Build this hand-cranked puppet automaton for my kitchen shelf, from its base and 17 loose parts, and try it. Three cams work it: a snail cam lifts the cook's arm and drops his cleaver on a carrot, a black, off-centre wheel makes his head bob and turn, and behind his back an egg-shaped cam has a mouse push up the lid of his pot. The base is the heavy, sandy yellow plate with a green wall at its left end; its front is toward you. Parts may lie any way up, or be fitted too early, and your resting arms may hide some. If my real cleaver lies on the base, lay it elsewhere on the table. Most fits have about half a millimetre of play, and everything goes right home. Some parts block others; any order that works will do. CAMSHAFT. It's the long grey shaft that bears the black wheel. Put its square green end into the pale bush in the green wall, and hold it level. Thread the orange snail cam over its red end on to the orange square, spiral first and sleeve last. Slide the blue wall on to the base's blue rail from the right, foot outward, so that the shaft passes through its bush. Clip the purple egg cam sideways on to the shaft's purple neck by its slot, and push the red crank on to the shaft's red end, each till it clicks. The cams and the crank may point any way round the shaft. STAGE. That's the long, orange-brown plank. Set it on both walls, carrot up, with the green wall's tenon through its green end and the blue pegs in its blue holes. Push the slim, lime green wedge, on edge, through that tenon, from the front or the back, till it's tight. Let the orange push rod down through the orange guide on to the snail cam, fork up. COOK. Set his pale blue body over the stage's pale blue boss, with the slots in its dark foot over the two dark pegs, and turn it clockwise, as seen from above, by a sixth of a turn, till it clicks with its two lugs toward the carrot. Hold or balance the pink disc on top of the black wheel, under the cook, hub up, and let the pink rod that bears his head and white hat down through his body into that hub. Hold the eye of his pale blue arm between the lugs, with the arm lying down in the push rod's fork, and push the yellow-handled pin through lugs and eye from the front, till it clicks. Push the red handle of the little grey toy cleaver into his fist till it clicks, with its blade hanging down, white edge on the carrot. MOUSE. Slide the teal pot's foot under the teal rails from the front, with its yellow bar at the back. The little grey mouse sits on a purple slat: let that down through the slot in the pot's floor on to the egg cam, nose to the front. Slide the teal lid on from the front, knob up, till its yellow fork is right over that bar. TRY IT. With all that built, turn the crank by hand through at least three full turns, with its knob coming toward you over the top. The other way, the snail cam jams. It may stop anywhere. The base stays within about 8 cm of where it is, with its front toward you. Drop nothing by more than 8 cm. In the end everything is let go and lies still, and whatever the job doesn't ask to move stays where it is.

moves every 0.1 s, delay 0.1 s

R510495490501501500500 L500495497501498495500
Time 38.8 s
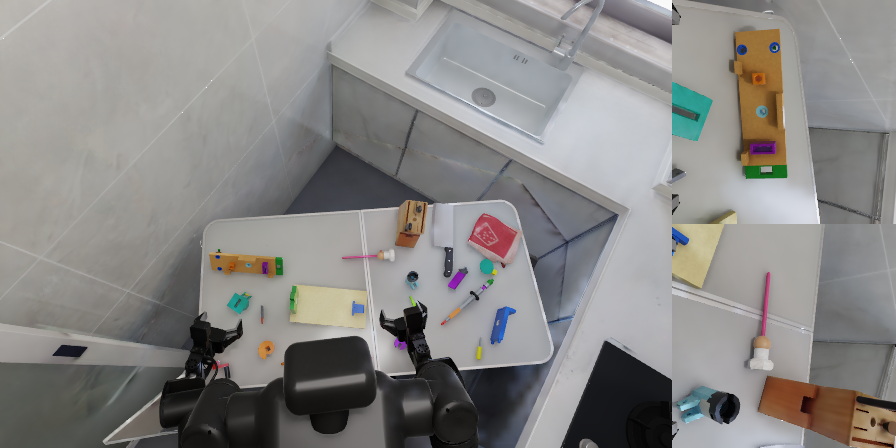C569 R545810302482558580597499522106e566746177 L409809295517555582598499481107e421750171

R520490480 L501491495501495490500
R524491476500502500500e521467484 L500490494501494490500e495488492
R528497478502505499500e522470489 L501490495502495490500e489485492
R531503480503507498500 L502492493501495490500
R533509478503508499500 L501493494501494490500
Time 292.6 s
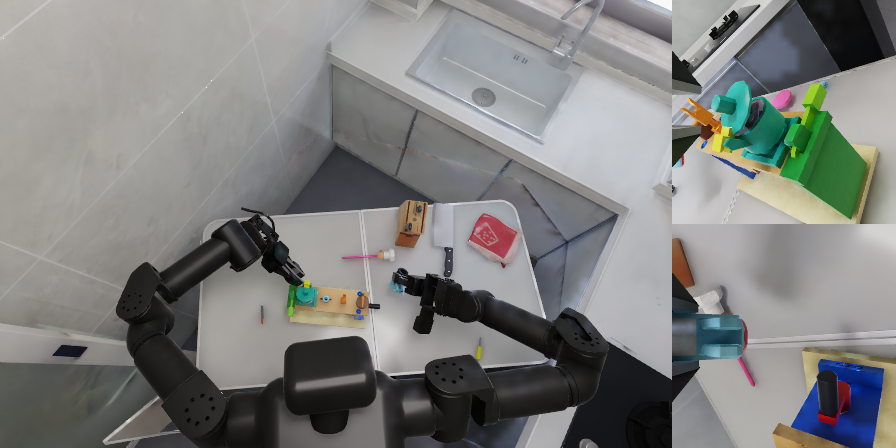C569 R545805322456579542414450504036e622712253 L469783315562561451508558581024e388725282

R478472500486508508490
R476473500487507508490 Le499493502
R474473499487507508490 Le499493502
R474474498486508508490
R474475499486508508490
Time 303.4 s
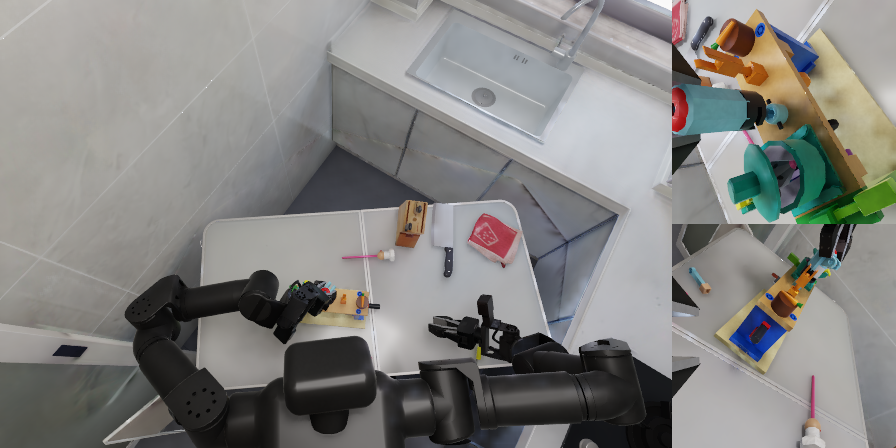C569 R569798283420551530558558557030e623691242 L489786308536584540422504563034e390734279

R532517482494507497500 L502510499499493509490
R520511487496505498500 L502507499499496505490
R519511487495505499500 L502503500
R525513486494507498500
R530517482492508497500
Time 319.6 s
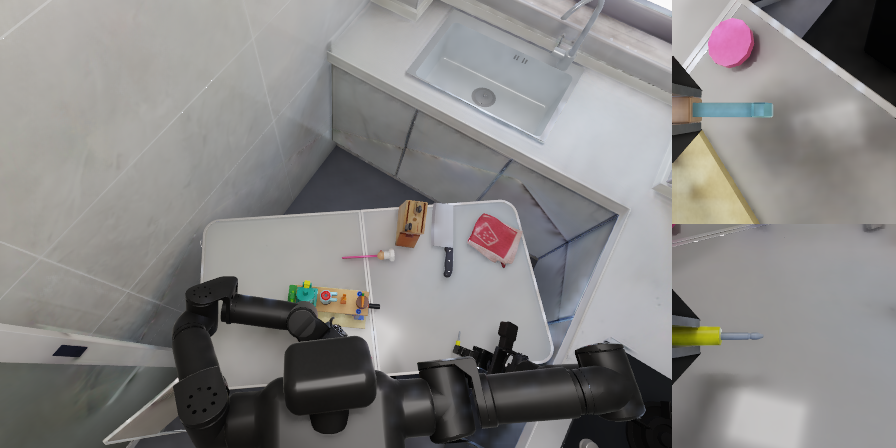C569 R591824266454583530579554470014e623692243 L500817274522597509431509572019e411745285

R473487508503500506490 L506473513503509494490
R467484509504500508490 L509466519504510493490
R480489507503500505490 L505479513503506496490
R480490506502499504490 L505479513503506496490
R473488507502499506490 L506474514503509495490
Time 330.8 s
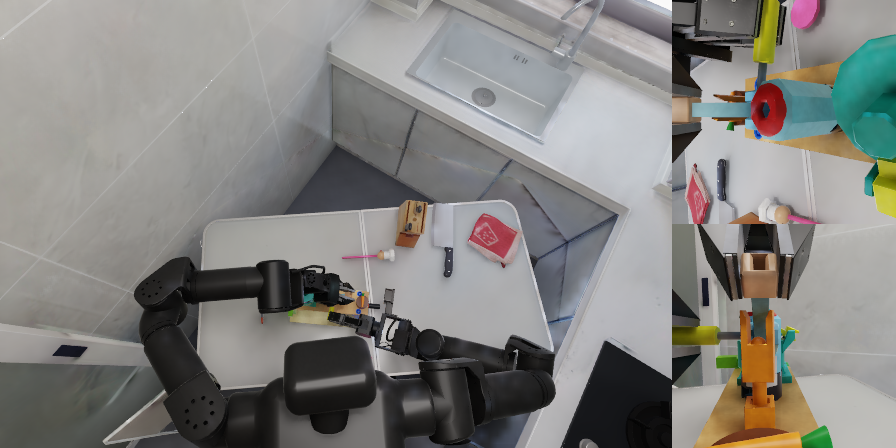C569 R491794290405509528509600497014e611743245 L507786303565576495507500600019e396725288

R502500505
R502500504503504498514
R502500503505506497500
R501500503503505498500
R499500498500501500493
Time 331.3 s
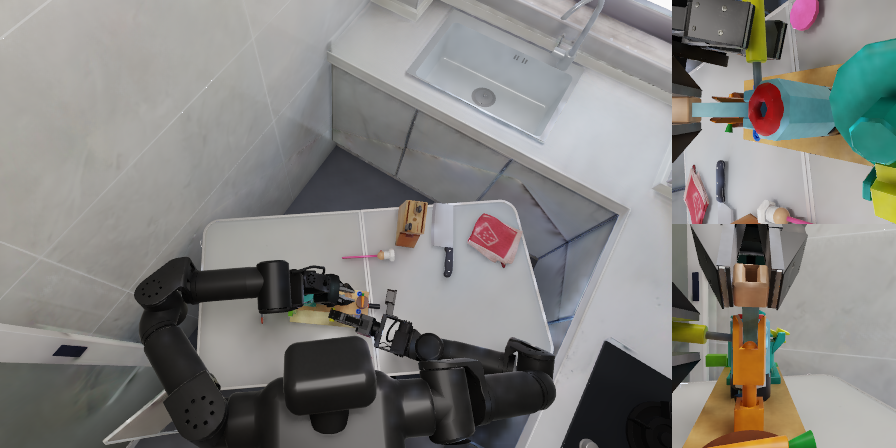C569 R492794291407510534511599501026e611743244 L507786303565576495507500600019e396725288

R500500499500500500480
R500500499500500500482
R500500500500500500492
R500499501500500500493
R500499501500500500493
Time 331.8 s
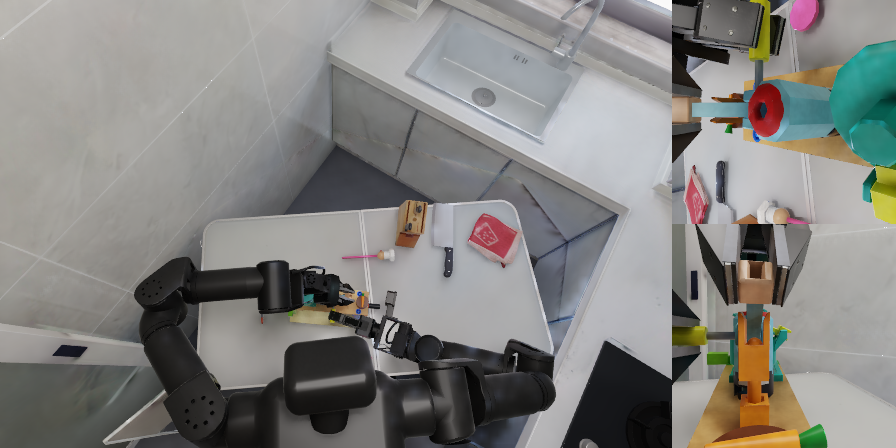C569 R492795291407511534511599500014e611744243 L507786303565576495507500600019e396725288

R500499501501500500493
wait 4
L501498501
L501497501
R500499502 L501498500
R501500504
R501500506
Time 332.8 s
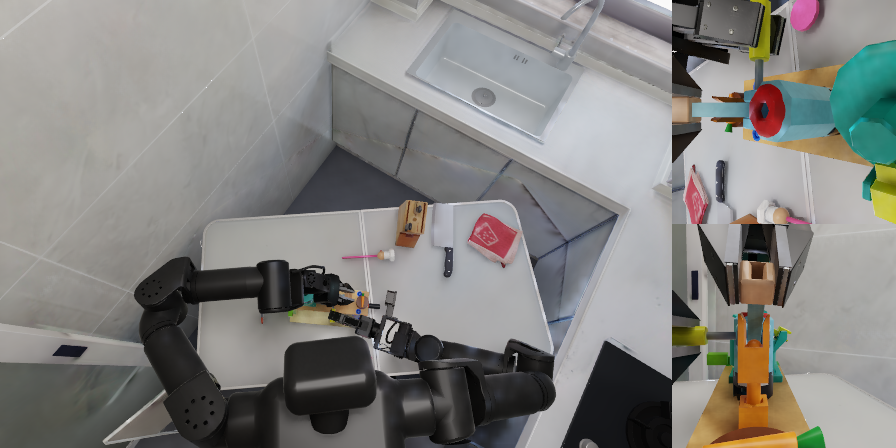C569 R492795291406510534511599501013e611744244 L507786303564576495507501600019e396725288

R501500507
R501500507
R501500507
R502500507
R502500507
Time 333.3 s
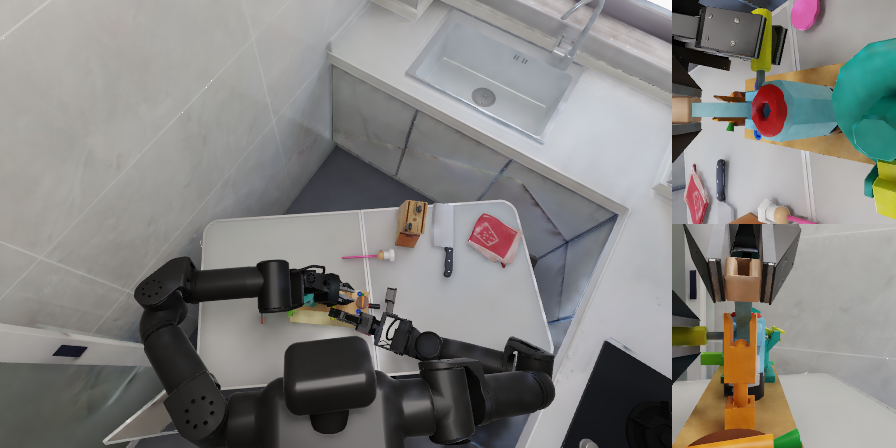C569 R492795293406510534511599501013e611744245 L507786303564576495507500600019e396725288

R502500508
R502500508
R502500508
R502500508
R503500509
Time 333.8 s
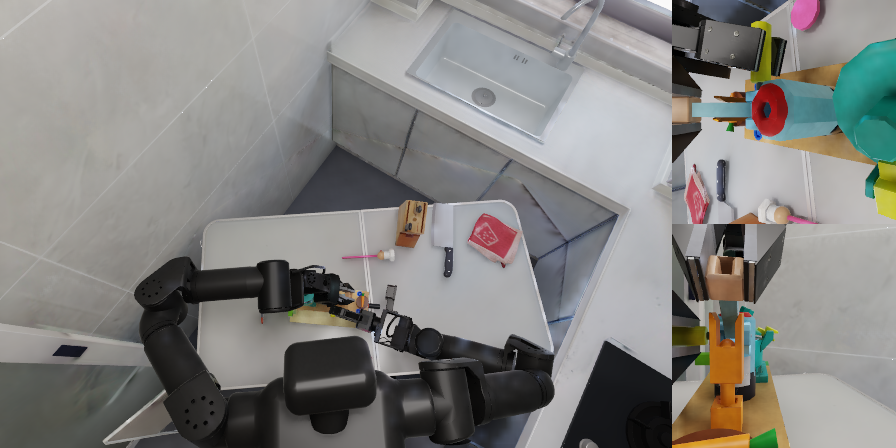C569 R492795295406510533511599501013e611744245 L507786303565576495507500600019e396725288

R503500508
R503500507
R503500505
R502500505
R502500505
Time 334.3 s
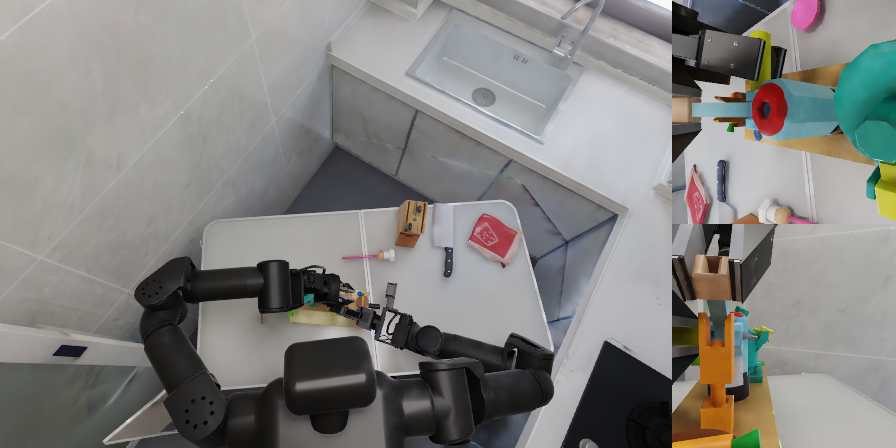C569 R493795296406510533511599500013e611744246 L507786303565576495507500600019e396725288

R502500504
R502500504
R502500504
R502500505
R503501507
R503501509
R503501508
R503501508
R503501508
R503501507
R503501507
R503501507
R503501507
R503501507
R502501505
R502501502 L500499498
R502501500
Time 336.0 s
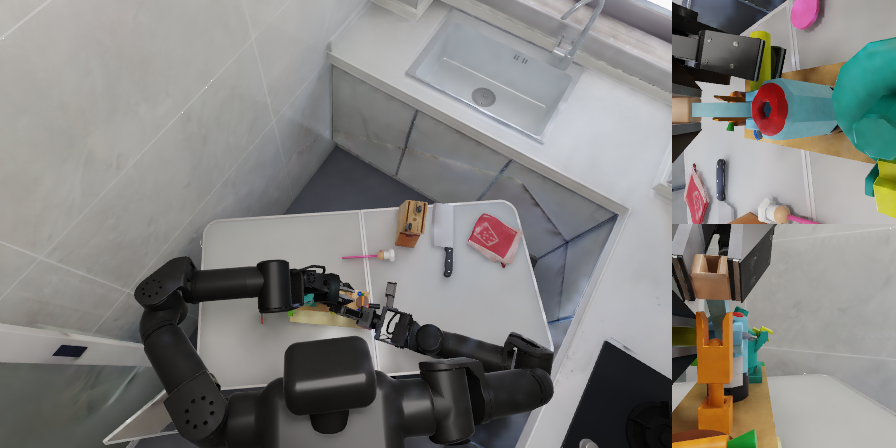C569 R492795296406510533511599501013e611744246 L507786303564576495507500600019e396725288

R502502499
R502502500500501500514
R503502500499501500507
R508501498 L500500500500500500514
R512502495 L499499501501500500509
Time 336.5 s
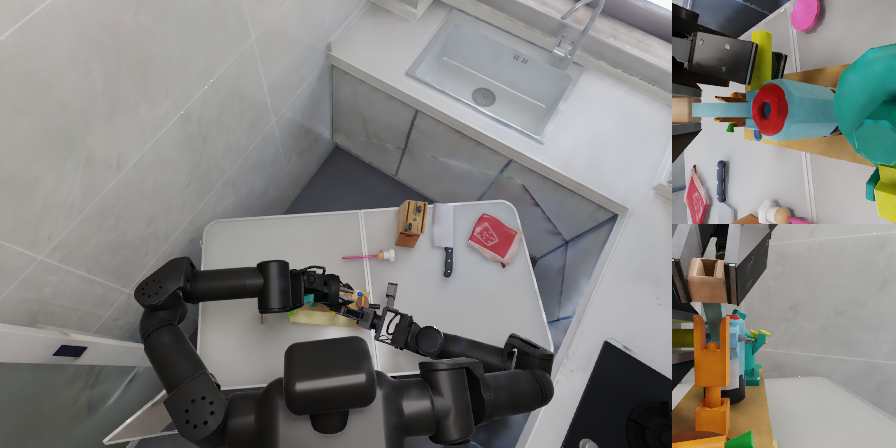C569 R494794296406509534510600501021e612742245 L507786302564576495507501600020e396725288

R523502490 L497496502501500500506
R532501487 L494493504
R530503488 L494493504
R520503489501498491500 L488485504
R514503488502497484500 L481477504
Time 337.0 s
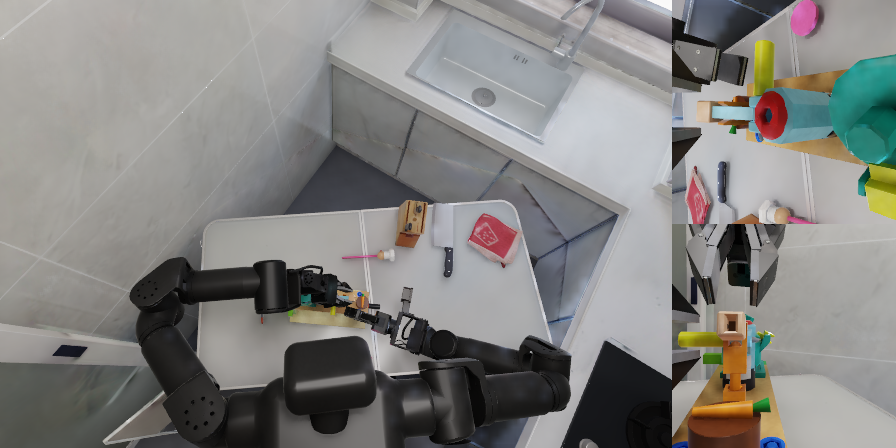C569 R505793292407512534514599502020e617733244 L504783302564576494508502600027e393723287

R512505487503496482500 L481476506501492500500
R510509484503496482500 L483480505500484501500
R510513482504496482540 L482486502499481501500
R509516479503496482540 L480490502500480501500
R510520476502496481540 L476496501499480502500
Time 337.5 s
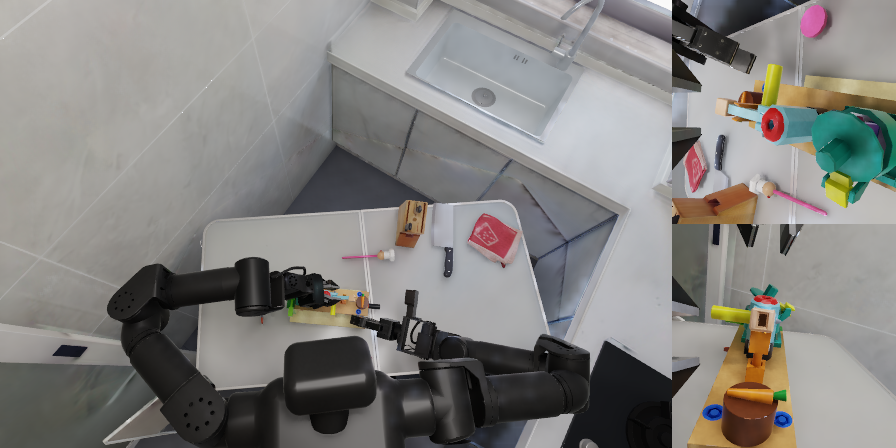C569 R510797286413539530544589513050e621723244 L494774302562578509482503598027e385720280

R509521475502496481524 L473499500499481502500
R509523473503496482512 L469505500499480502500
R509524473503496482500 L467509498499480501500e477507469
R509524473502497483500 L466514497498481501500e477507466
R507522474502497484500 L467516496498483501500
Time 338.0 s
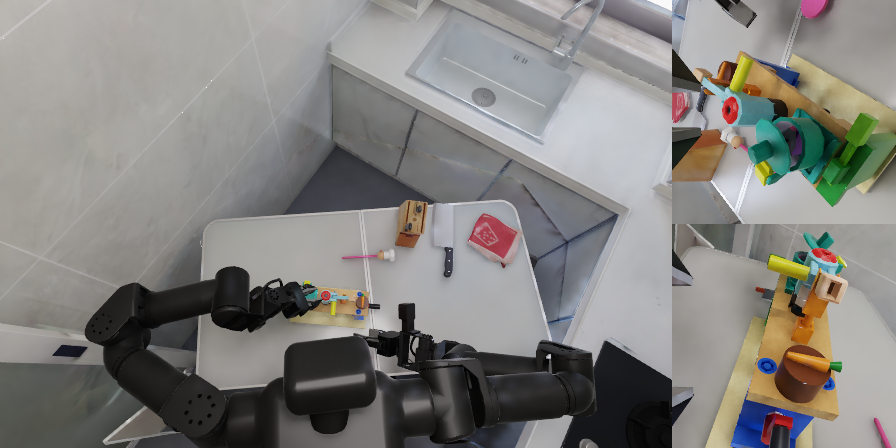C569 R515807275428563529569568524073e621722242 L478777301553580528449504586027e376721268

R505517479500498489500 L476513498499488501500
R504516480500498490500 L477516497499488501500
R506519480501497487500 L473519498499486501500
R504517479501497488500 L472520496498487502500
R504516482501497489500 L474522497499487502500
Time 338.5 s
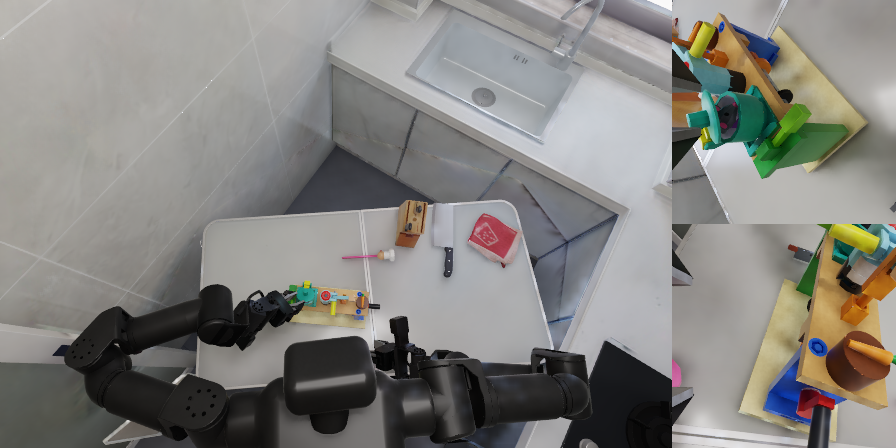C569 R517815267441575530581551530073e620726240 L465785300544582537431505572027e368721254

R505517482501497488500 L473524497499486501500
R505516483501498488500 L472526495498486501500
R504515484501498488500e494516489 L473527496498486502500
R503515484501497487500e493517489 L474528496498486502500
R504514487502497488500 L474529496498487502500
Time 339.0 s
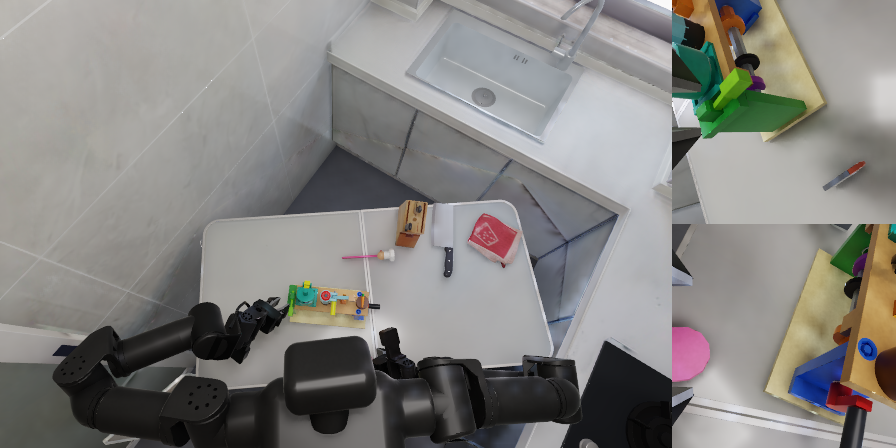C569 R520823261458585531588531536073e617733237 L452797299533583545415504553027e365720244

R502513489502497488500 L474530497498486502500
R503514489502497487500 L475531497499485502500
R501512491502497488500 L477530497499487502500
R502512494502497487500 L478531496498486502500
R501511496502497486500 L478530498498485502500
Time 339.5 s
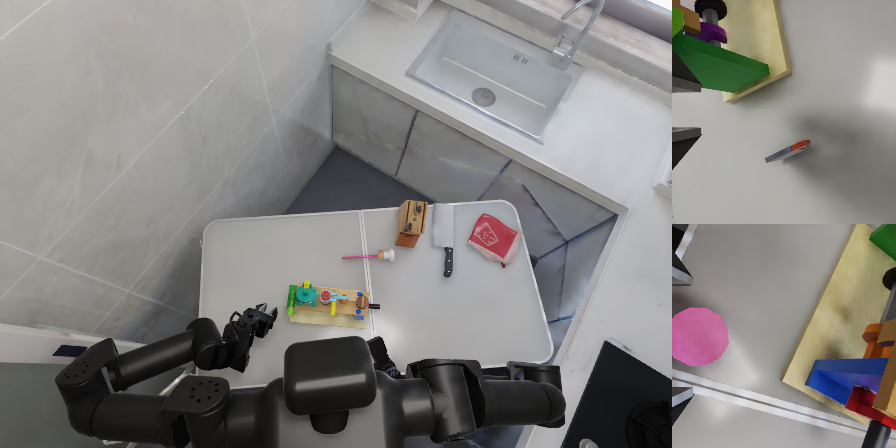C569 R521828258475591534590509542073e613741235 L440811298519585550405503531027e365722239

R500509497502498488500 L483526497498487501500
R500505497501499494500 L487522499499488501500
R501503496 L490519500499489501500
R502502497 L492516500499491501500e504514497
R503503497 L493512500499493501500e504512496
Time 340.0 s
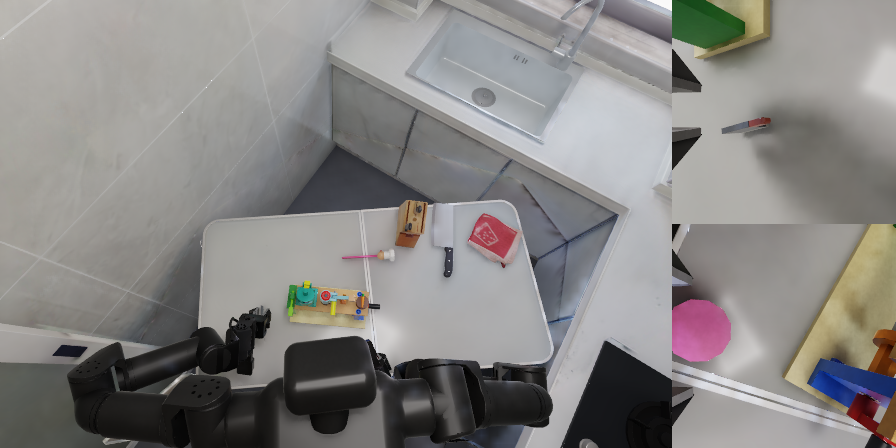C569 R520829258483592536590499543073e609747234 L434822297507586550401502511027e366727238

R502503497 L494509501500494501500
R501502497 L495507502500493501500
R501500498 L497507503500493501500
L497507503500493501500
L497507503499492501500
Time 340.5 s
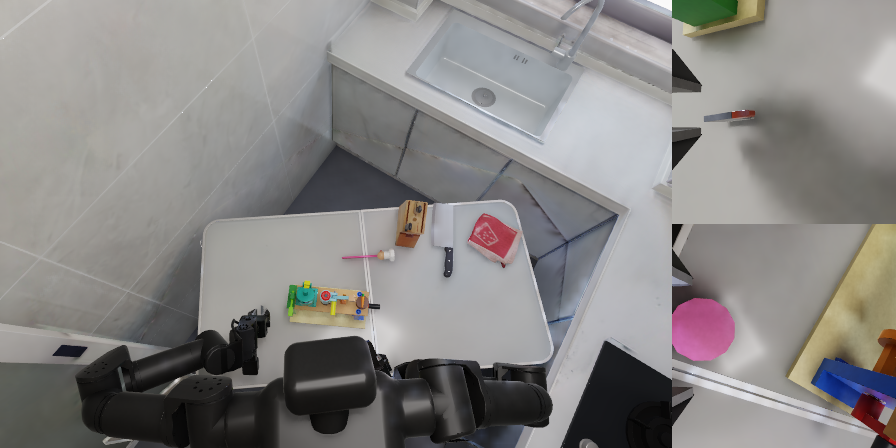C569 R520830257484592536590499543073e609747234 L433826297500587550400501499027e367731238

L497507502499492501500
L498504503500494501500
L498502502
L499500502
L498500502
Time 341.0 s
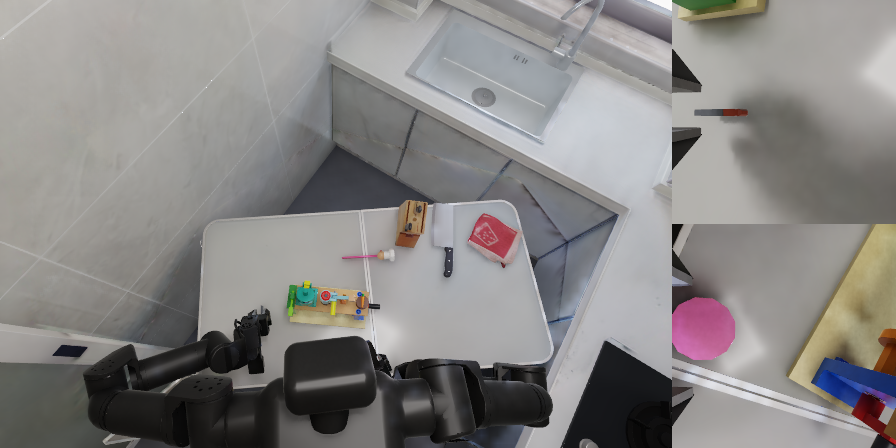C569 R521830257484592536590499543073e609747234 L432827297496587549400500491027e369734239

L498500502
hold
hold
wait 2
L500510506
L499517511501500501500
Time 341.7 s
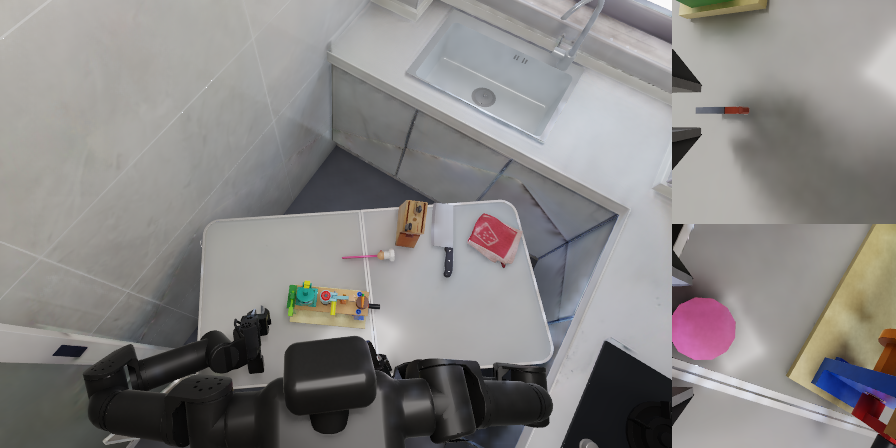C569 R521830257484592536590499543073e609747234 L432829298495587549400500491027e369735239

L499518512
L500510506
L500508505
L500509506
L499510506
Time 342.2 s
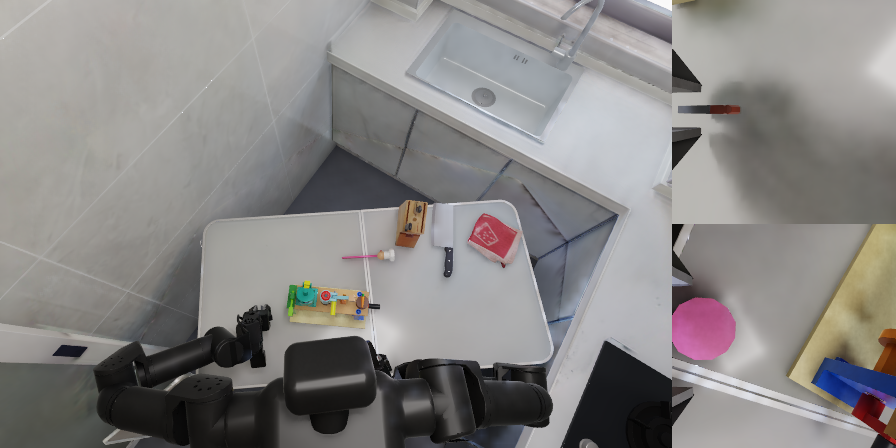C569 R521830257484592536590499543073e609747234 L431835303494587550400499490027e372739241

L500508504
L500506503
L500504502
L500504502
L501505503
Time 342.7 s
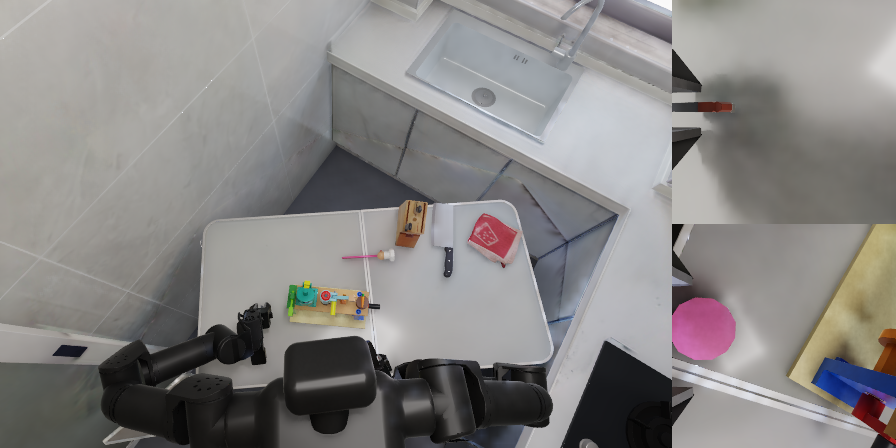C569 R521830257484592536590499543073e609747234 L431838304494587550400499490027e373741242

L501506503
L500504502
L500502500500500500474
L501500500500500500474
L501500500500500500483
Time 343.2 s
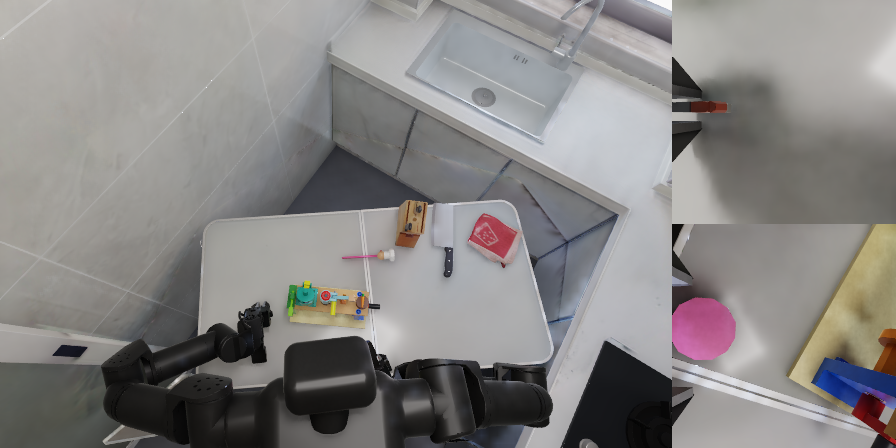C569 R521830257484592536590499543073e609747234 L431839305494586550400499490006e373741243

L500500499500500500495
L500500499500500500495
L500500500500500500495
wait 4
L505480499501507499495
L510460499502514498495
L516446502503517498495
L520443504504517498495
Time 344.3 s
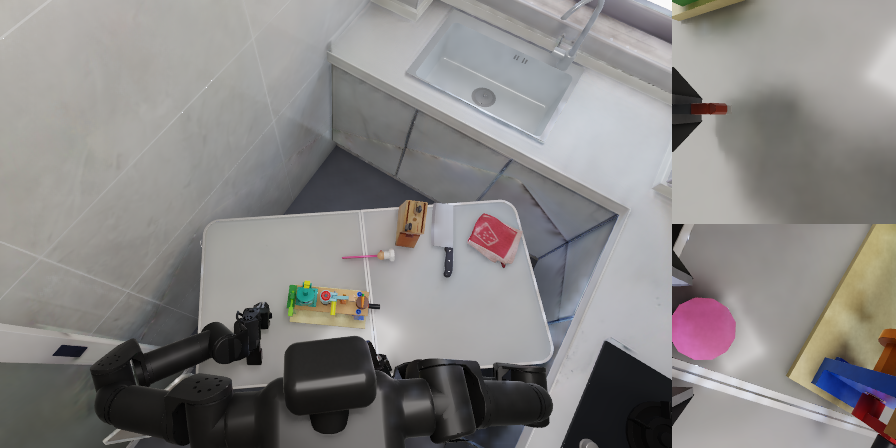C569 R521830257484592536590499543073e609747234 L434827304503586551400500506006e370735242

L525442504503516497495
L526443503503515497495
L529443504504515497495
L530444503504515498495
L533446503503514498495
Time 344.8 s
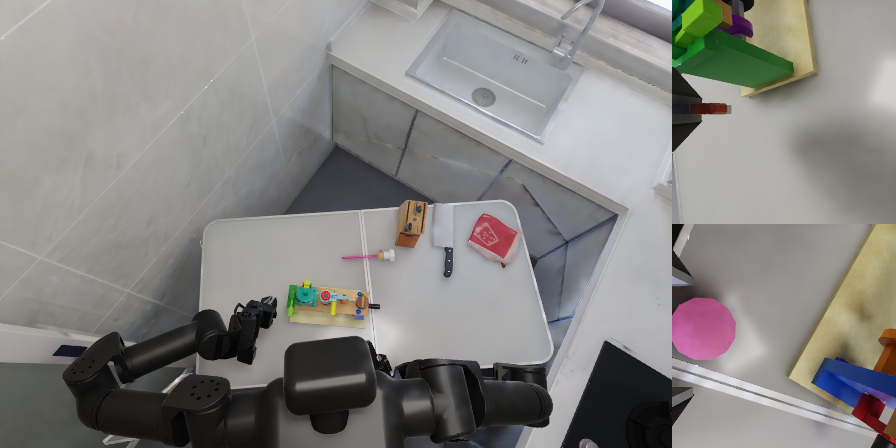C569 R521830257484592536590499543073e609747234 L448800303522584550406504533006e367725244

L535447503504514498495
L539449503504515497495e509508523
L541452502504515497495e514512529
L545455503504515497495
L547458502504516497495
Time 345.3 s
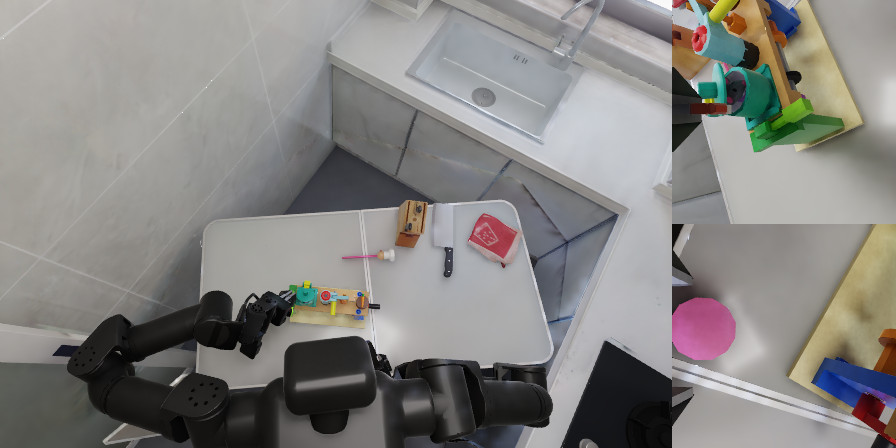C569 R521830257484592536590499543073e609747234 L468777302537581545418507556006e371727256

L542467503504514497495
L536477502503512498495
L533482501502511499495
L523488501502507499495
L524492501502508499495e520508518
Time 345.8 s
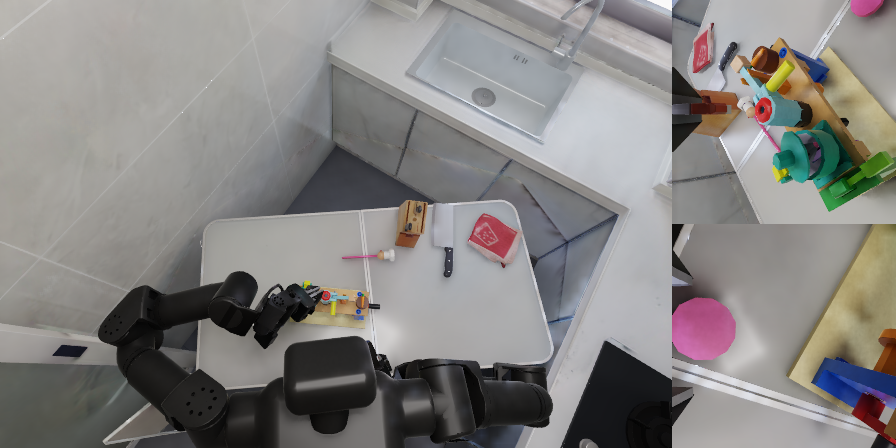C569 R521830257484592536590499543073e609747234 L486766303549578539431507572006e383730274

L531494499502511499495
L538492499502512497495
L524495500501508498495
L523501500501509499495
L530505499502512499495
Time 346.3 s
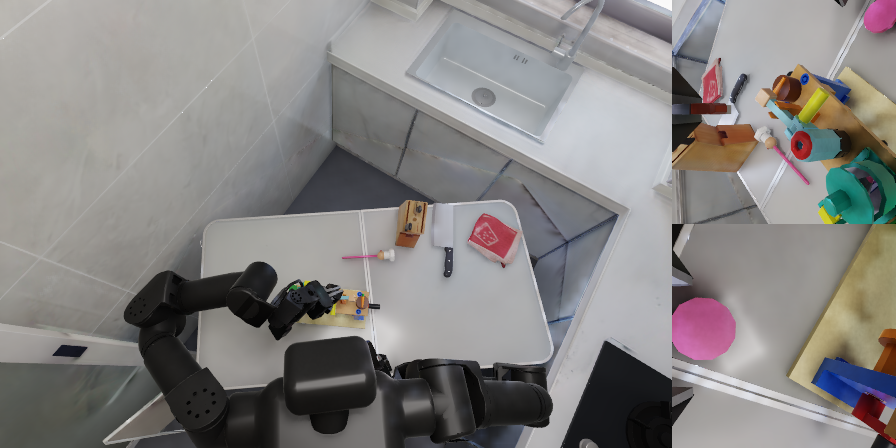C569 R521830257484592536590499543073e609747234 L499764303557576532445506583006e394733283

L535506498502513498495
L533511498501513498495
L532516498501513498495
L528517497501512499495
L525521497501513499495e521517500
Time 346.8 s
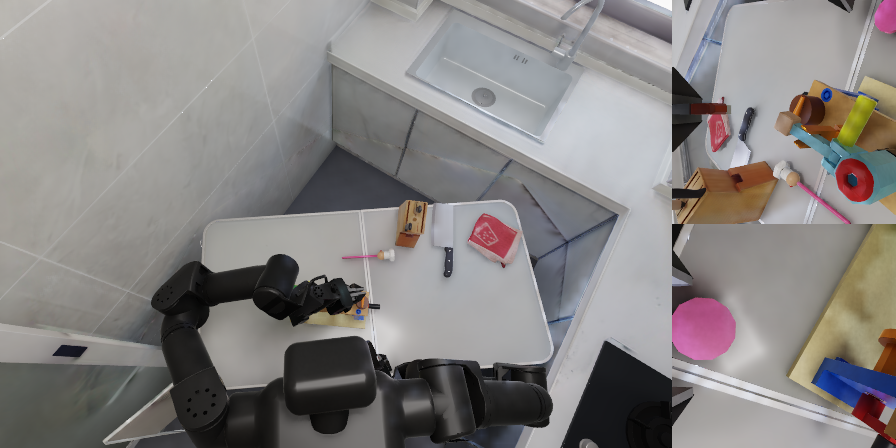C569 R521830257484592536590499543073e609747234 L516770302566573520466504594006e405737288

L524524498501514498495e517515498
L520522497500512498495
L515520497501511499495
L511518498501510499495
L508515499501509499495
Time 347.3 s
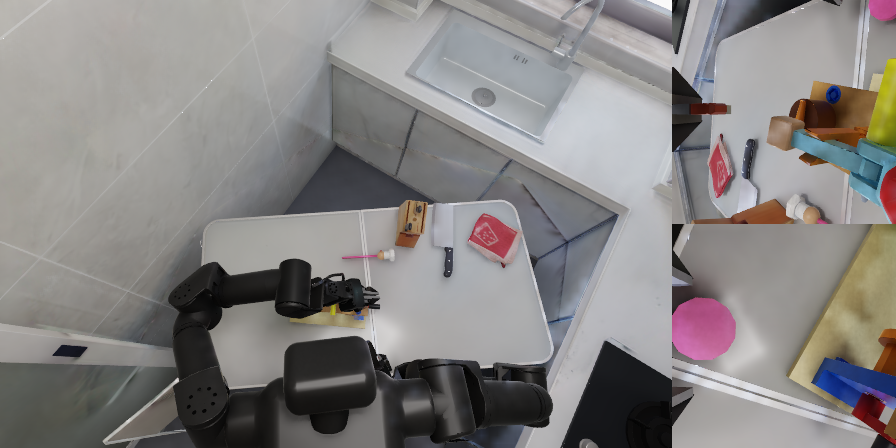C569 R521830257484592536590499543073e609747234 L525781301571570507488503599006e411741288

L505512500501507499495
L504510500501505500495
L502509500501506500495
L501507500501507499495
L500507501501507499495
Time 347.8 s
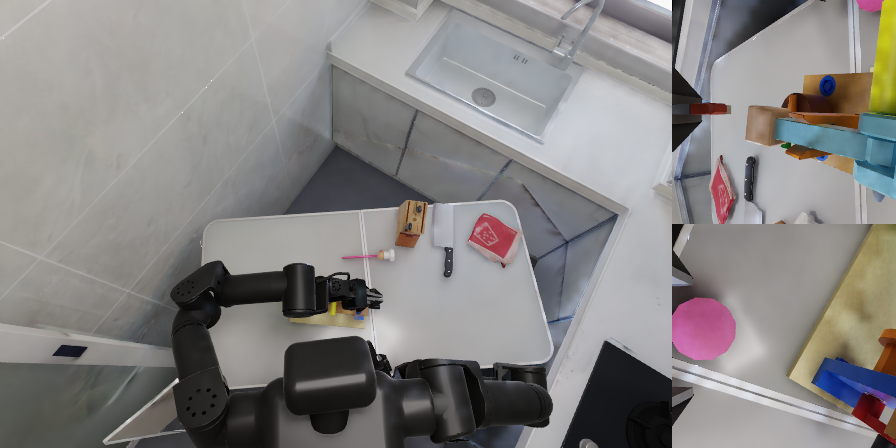C569 R521830257484592536590499543073e609747234 L528785300572569499501501600006e411739289

L499508502501506499495
L500507501501506499495
L499506501501505500495
L499503501
hold
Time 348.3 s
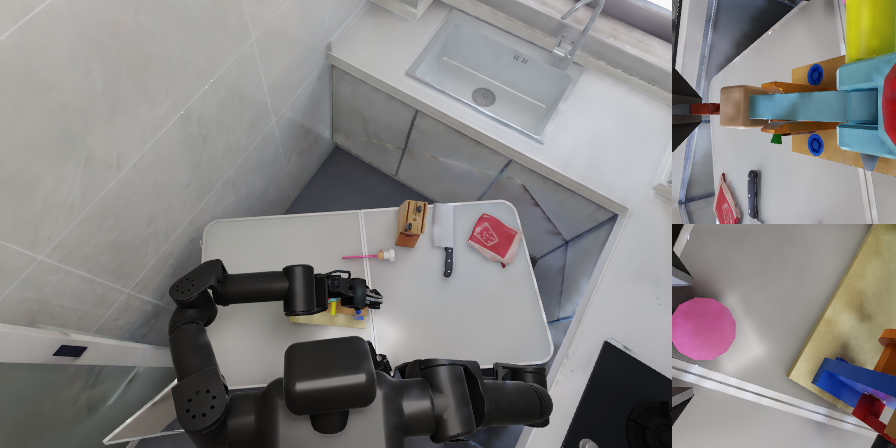C569 R521830257484592536590499543073e609747234 L528788300573568493510499599006e410738290

hold
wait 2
L499500499500502499495
L498501496500504498495
L498502497
L497502498
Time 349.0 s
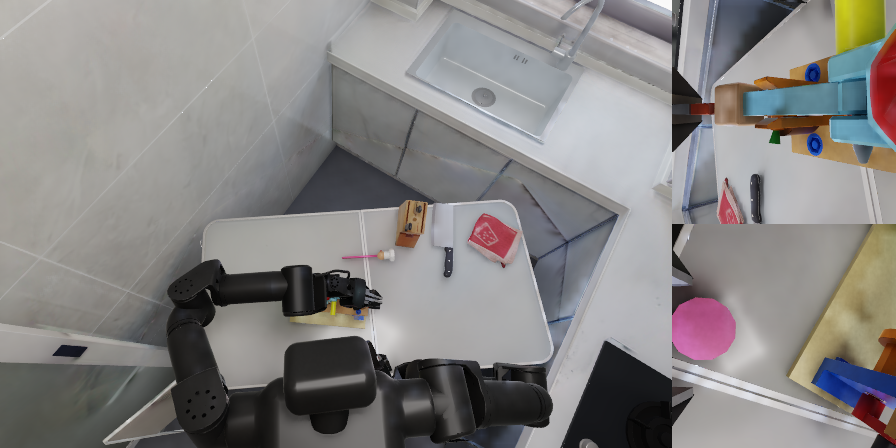C569 R521830257484592536590499543073e609747234 L527789300574567491513499599006e409737289

L496501499
L495501500
L495501500
L496501500
L496501500
